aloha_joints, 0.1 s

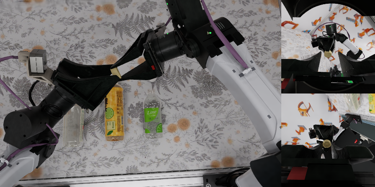R joints 24 110 98 -47 -65 85, 316 16 277, -16 91 -38, -73 -37 -57, 29. L joints -28 82 32 70 22 -63, 309 37 291, 59 -74 31, -59 -14 79, 66. Camera 166 -17 777, 18 -2 -98, -7 -100 1
[-0.491, 1.424, 0.552, 1.224, 0.383, -1.096, 0.70, 0.424, 1.919, 1.708, -0.825, -1.127, 1.477, 0.31]

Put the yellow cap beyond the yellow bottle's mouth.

[-0.489, 1.428, 0.555, 1.203, 0.385, -1.093, 0.70, 0.424, 1.919, 1.708, -0.825, -1.126, 1.477, 0.00]
